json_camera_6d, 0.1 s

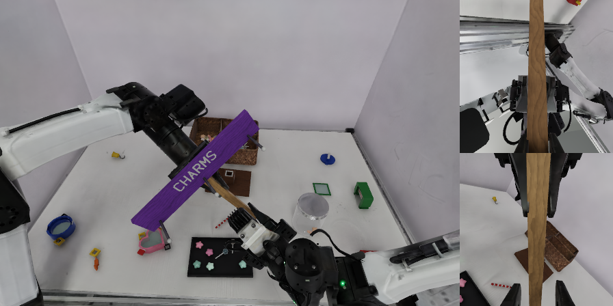R 35 131 542, -50 -51 70, 71 -71 -1, 28. L -21 72 527, 70 72 1, 72 -70 1, 16. Camera 691, 2 -74 -67
{"right": {"position": [0.035, 0.131, 0.542], "rotation": [-0.498, -0.489, -0.716, 0.706, -0.708, -0.006], "gripper": 0.028}, "left": {"position": [-0.021, 0.072, 0.527], "rotation": [-0.012, -0.005, 1.000, 0.717, -0.697, 0.005], "gripper": 0.016}}

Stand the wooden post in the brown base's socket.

{"right": {"position": [0.027, 0.123, 0.547], "rotation": [-0.479, -0.492, -0.727, 0.714, -0.700, 0.003], "gripper": 0.027}, "left": {"position": [-0.021, 0.072, 0.527], "rotation": [-0.012, -0.005, 1.000, 0.717, -0.697, 0.005], "gripper": 0.000}}
